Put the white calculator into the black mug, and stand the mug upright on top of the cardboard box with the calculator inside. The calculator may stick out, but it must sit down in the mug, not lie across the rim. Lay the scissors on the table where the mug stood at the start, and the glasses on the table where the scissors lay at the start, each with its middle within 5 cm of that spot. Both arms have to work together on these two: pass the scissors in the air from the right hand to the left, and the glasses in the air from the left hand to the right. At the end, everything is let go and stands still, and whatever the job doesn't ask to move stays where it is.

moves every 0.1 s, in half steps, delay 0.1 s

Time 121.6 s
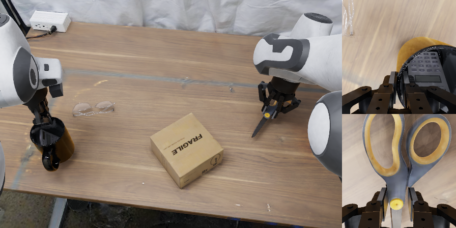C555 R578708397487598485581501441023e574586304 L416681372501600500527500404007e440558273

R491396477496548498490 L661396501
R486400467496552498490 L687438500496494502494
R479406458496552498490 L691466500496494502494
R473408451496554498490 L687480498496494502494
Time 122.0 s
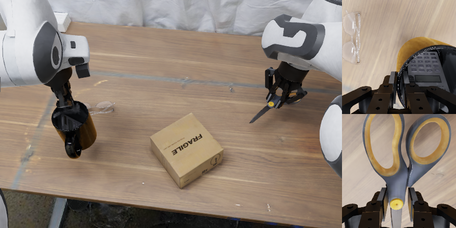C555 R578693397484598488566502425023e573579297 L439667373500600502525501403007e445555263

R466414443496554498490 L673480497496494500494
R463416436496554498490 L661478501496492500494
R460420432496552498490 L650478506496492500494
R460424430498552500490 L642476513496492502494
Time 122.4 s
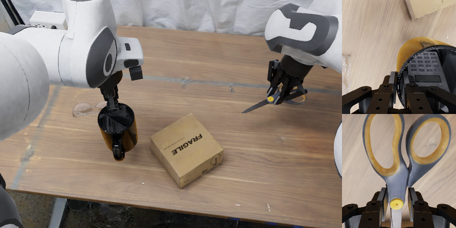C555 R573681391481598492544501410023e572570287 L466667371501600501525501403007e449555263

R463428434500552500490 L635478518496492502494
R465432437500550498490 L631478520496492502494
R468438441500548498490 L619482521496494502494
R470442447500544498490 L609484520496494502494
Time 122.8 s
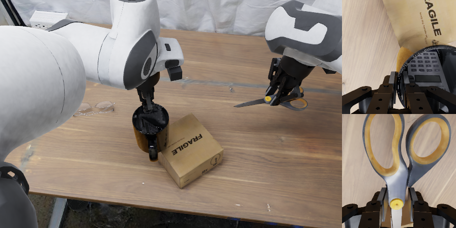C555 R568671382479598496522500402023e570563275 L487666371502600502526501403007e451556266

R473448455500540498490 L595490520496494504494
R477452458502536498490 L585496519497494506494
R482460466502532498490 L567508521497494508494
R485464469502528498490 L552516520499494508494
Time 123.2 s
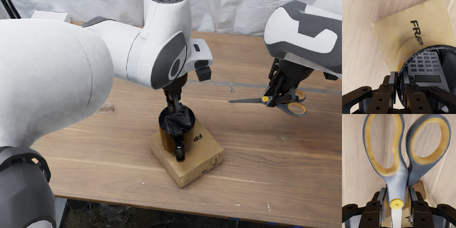C555 R563664376479598499503500400023e570559265 L503668371504600500526500403007e454557271

R487470473500522498490 L533522523499494508494
R490474479500520498490 L517526524501496508494
R493480487500514498490 L507520525503496508494
R495486492500510496490 L503514526503496508494
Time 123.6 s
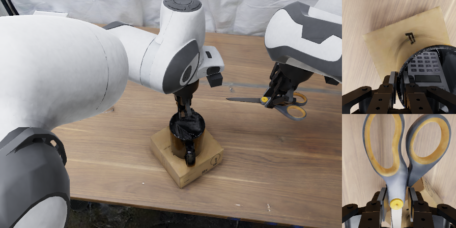C555 R562660373478598502494500400023e570557260 L508674371503600498526497404007e455559277

R498492496500506496490 L503500524505494508494
R498494498500506496490 L500500522505494508494
R500494498500504496490 L500500522505496508494
R500494498500504496490 L500500522505496508494
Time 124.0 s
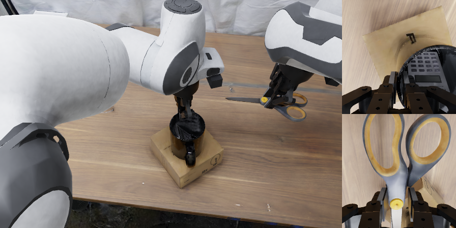C555 R561660372478598502492500400023e570557259 L508674371503600498526497404007e455559278

R500494500 L500500522505496508494
R500492500 L500500522505496508494
R500492500 L500500522505496508494
R500492500 L500500522505496508494
R500492500 L500502522503496506494
R500492500 L500502520
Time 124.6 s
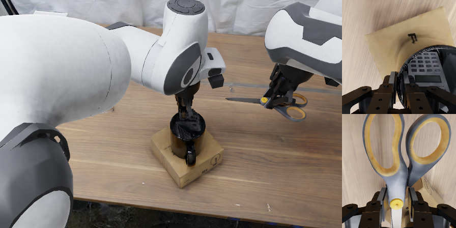C555 R561660372478598502492500400023e570557258 L508674372501600499527499404007e455559278

R500492500 L500502514
R502494500 L497502510
R504496500 L497502506
L496502504
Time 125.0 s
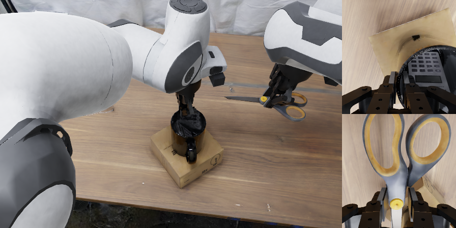C555 R561659372479598502490500400023e570557258 L508674373501600500527500404007e455560279

L496502504
L496502504
L496502504
L496502504
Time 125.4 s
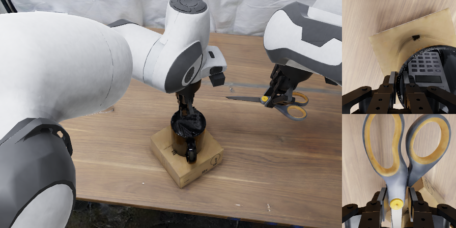C555 R561658372480598502490500400023e570557258 L508674373501600500527500404007e455560279

L496502504
L496502504
L496502502
hold
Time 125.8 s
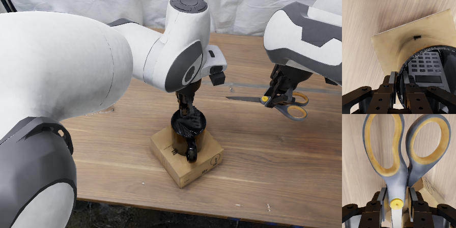C555 R561658372480598502490500400023e570557258 L508674374501600500528500404007e456560280

L496502498
L496502498
L496500498
L496500498
L496500498500500502538
L496500498500500502538
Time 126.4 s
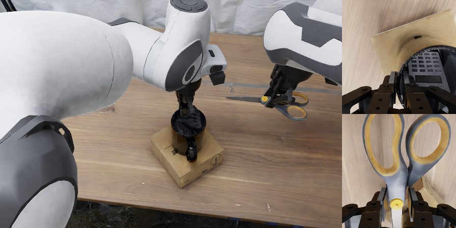C555 R561659372480598502490500400023e570557258 L508674374500600500528500404007e456560280

L496500498500500502537
L500498496500500500523
L503496494500500500510
L503492492
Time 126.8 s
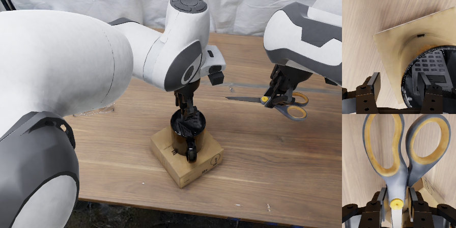C555 R561659372480598502490500400023e570557258 L508675375499600500529500404044e456561281

L503492492
L503492492
L501492492
L501492492
L501492492
L499492492
L499468492
L499444492
L509406491500512484512
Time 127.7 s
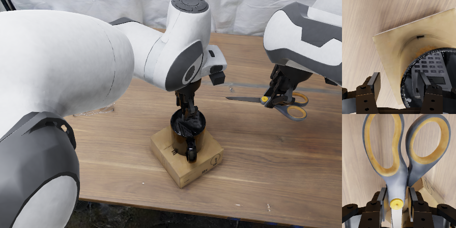C555 R561659372480598502490500400023e570557258 L508674375500600500529501404044e456560280

L519374488501522470512
L552374482503534453511
L574386480504540445500
L598418479504542443500
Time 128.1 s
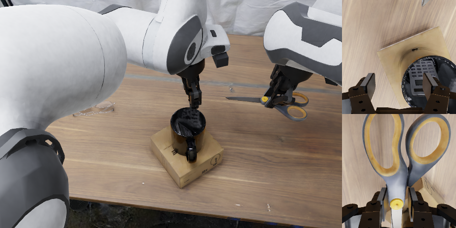C555 R561659372480598502490500400023e570557258 L514660376514599501520498402056e455559276

L615446482504542441500
L621466487504540443500
L624478493504538445500
L615496500506528459500
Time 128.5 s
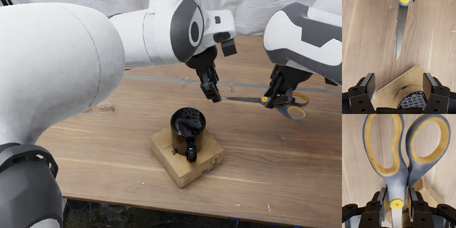C555 R561659372480598502490500400023e570557258 L529651374540591497500497400056e455558273

L607512503505520469500
L591528504504512481500
L579536502502508486500
L561538502503506488500
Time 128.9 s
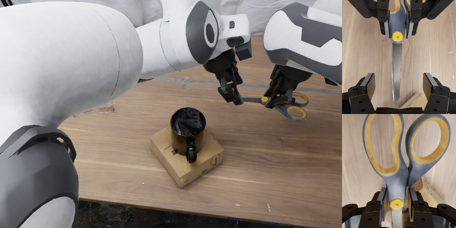C555 R561659372480598502490500400023e570557258 L543654373550586494491498400056e457560279

L546534501503504490500
L534526502503504490500
L528518501503504490500
L522506502503504490500
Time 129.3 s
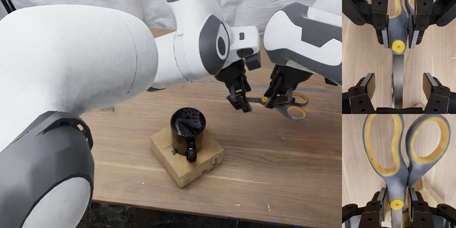C555 R561659372480598502490500400023e570557258 L548661373551586493490498400056e459562284

L518496502505502491500
L514490502505502491500
L514488500505502491500
L512490499503502492500
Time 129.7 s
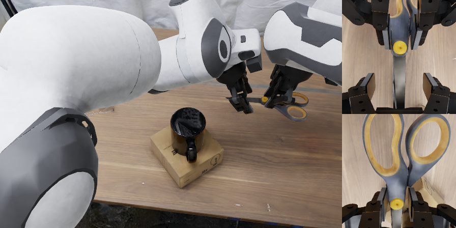C555 R561659372480598502490500400023e570557258 L549662374551586493490498400056e460563285

L512490499503502492500
L510490499503502492500
L510490499503502492500
L510490499503502492500
L510490499503502492500
L510490499503502492500
L508492499503502492500
L504494498502502496500
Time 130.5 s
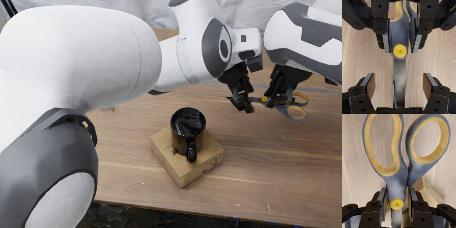C555 R561659372480598502490500400023e570557258 L551661374553585494490499400056e460563285

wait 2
L496498498
L496498498
L496498498
hold
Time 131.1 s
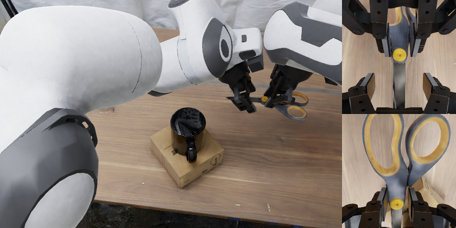C555 R561659372480598502490500400023e570557258 L551661374554584494490499401056e460563285

hold
hold
hold
hold
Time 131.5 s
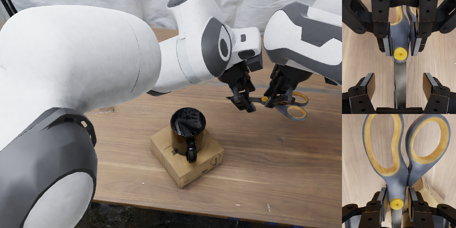C555 R561659372480598502490500400023e570557258 L551661374554584494489500401056e459563285

L500500496500500500460
L498500496500500500460
L498500496500500500460
L498500498500500500463
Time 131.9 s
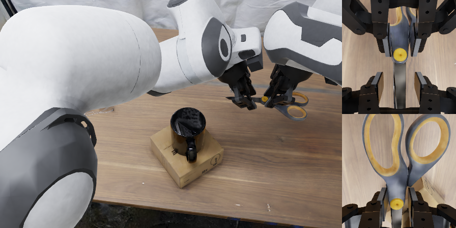C555 R561659372480598502490500400023e570557258 L551661374554584494489500401029e459563285

L498500498500500500479
L498500498500500500485
L498500498500500500485
L498500498500500500485
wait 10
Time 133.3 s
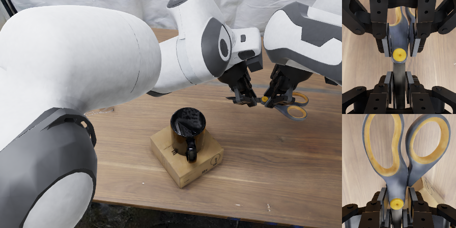C555 R561659372480598502490500400023e570557258 L551661374554584494489499401015e459563285

R500500500500500500540
R500500500500500500540
R500500500502500500540
R500500500502500500530
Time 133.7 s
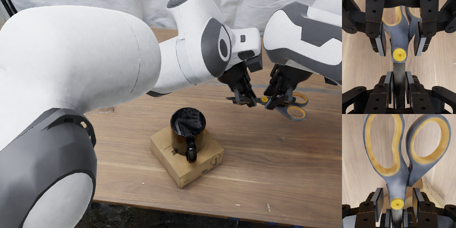C555 R561659372480598502490500400048e570557258 L551661373554584494489499401015e459563285

R500500500500500500516
hold
hold
hold
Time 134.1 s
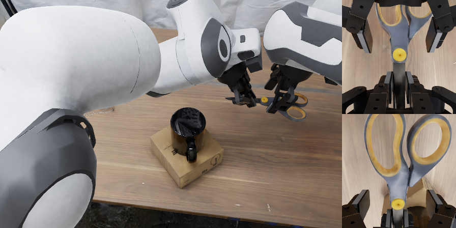C555 R561659372480598502490500400064e570557258 L551661373554584494489500401015e459563285

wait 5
R504478500
R510456499
R516426498 L482502500
R524404495 L462500498
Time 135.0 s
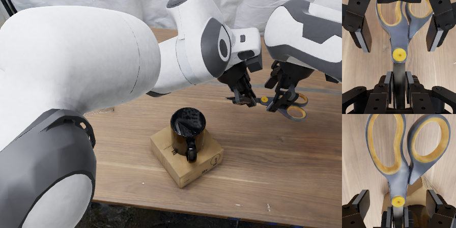C555 R561656372479598501491499400064e570557258 L551661373554584494489500401015e459563284

R525398491 L427500494
R525404489 L398498487
R521422488 L363496479
R519440490 L340494473
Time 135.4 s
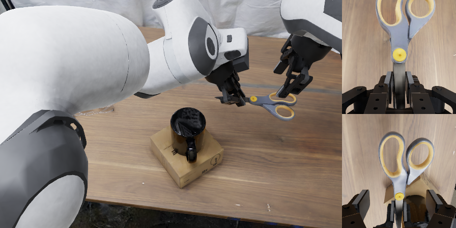C555 R564643373479598501492500400064e570556254 L542661374554584494489500401015e457561282

R515466490 L322492469
R511482493 L315492466
R509494493 L313492464
R507496491 L317494463
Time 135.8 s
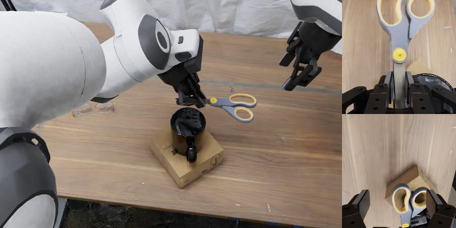C555 R565637372479598502492500400064e571556253 L515661372553584494489500401015e452558273

R507498493 L319494465500500500490
R507496493 L321496467
R507496493 L322498469500500504490
R507496493 L317502467499502506490
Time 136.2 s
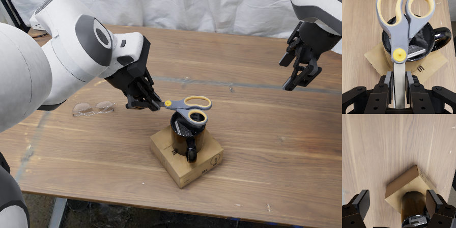C555 R565637372479598502492500400064e571556253 L488661369554584495490501400015e448556265

R507496493 L319512467499502508490
R507496493 L320524469497504508490
R505496493 L328544470497504508490
R503496494 L338560473497504506490
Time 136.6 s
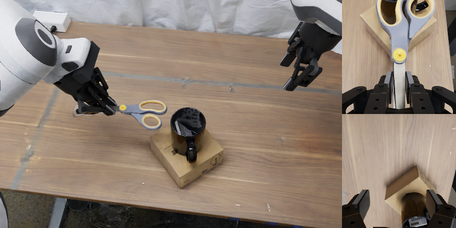C555 R565637372479598502491500400064e571556253 L460662366552585497491502400015e444555262

R501496494 L353580478497504506490
R497498494 L365596482494504505490
R498500496 L378608487493504507490
R496504496 L385614494495504507490
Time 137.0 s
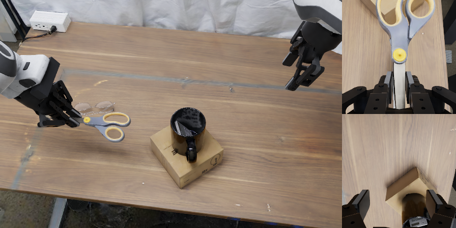C555 R566636372480598502490500400064e571556252 L438671362551586498492502400015e440556266

R496506496 L393612499495504507490
R498506496 L400608501495504507490
R498506496 L406602504495504507490
R498506496 L412598507497504508490
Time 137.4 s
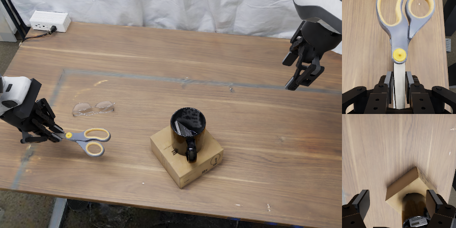C555 R566636372480598502490500400064e571555252 L424686359550587497492501400015e435559275

R498506496 L420594509497506506490
R498506496 L428592508497506506490
R498504498 L441586508496504504490
R498504498 L449584510496504504490
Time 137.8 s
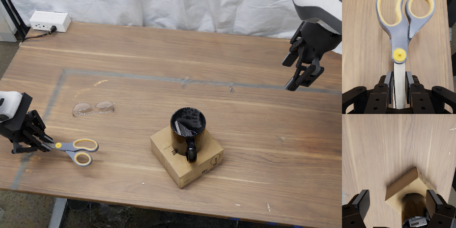C555 R566636372480598502490500400064e571555252 L414697359548588497492501400015e430563284

L461578512
L471574513
L479566514
L486560516
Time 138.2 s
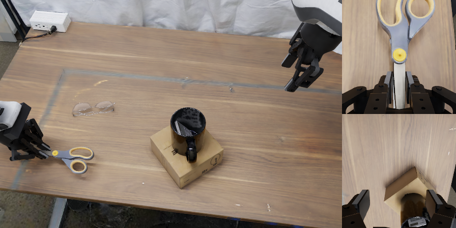C555 R566637371480598501490499400064e571555252 L410708358547588495490499400015e426567291

L490550517
L492544517
L492532517
L494524517
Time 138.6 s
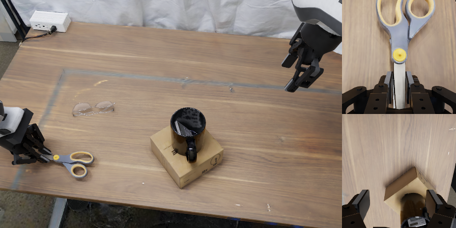C555 R566637371480598501490499400064e571555252 L409712358547588494490499400015e425569294

L494518519
L494516519
L494516519
L496516517
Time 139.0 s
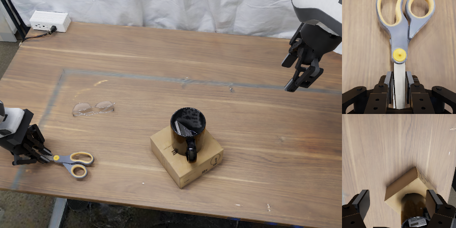C555 R566637371480598502490500400064e571555252 L409713358547588495490499400015e425570295

L496518517
L496516515
L495514511
L497512510
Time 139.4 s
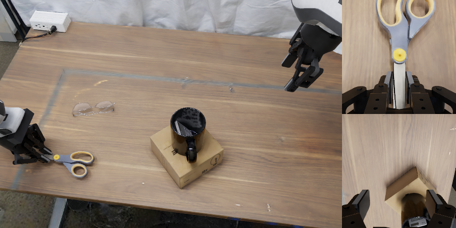C555 R566637371480598502490500400064e571555252 L409714359547588495490499400015e425570296

L497512510
L497512510
L497512510
L497512508
L495510509
L497510508
L497508508
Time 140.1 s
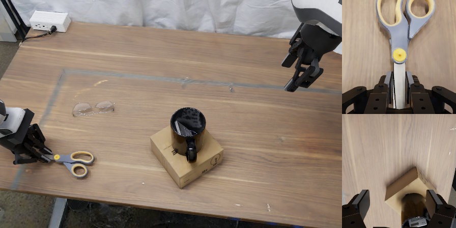C555 R566637371480598502490500400064e571555252 L409714359547588495490499400015e424571296

L497508506
L497506506
L497506506
L497506506
L497506506
L498506504
L498506504
L498506502
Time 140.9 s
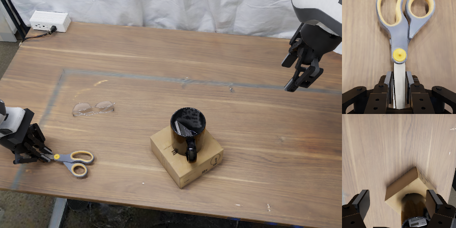C555 R566637371480598502490500400064e571555252 L408715359547588495490499400015e424571296

L498504502
hold
hold
hold
L500500502500500500529
